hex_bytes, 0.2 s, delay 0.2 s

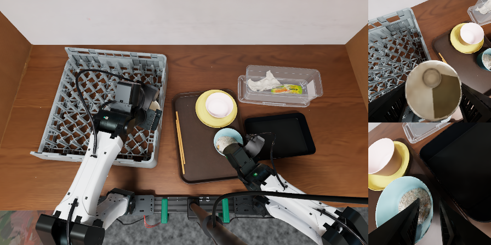R 236 847 207, 15 74 65, 87 22 -45, 34. L -116 686 293, 22 85 49, 91 0 -41, 74. Camera 900, 1 94 35, 100 -1 0

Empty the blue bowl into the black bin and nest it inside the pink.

8067FD7FC8008008009F780080080080080080055D
